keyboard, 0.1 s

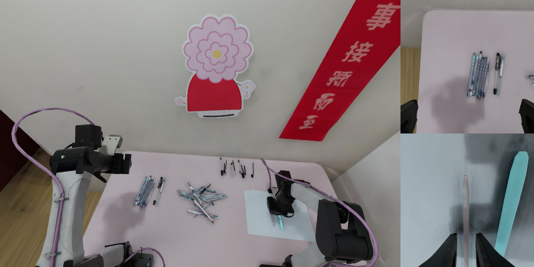R 374 876 261, -1 100 -9, 100 1 -9, 16. L -295 585 343, 1 88 48, 100 1 -4, 90. Camera 896, 2 76 65, 100 -3 0

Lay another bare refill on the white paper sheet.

R> r5
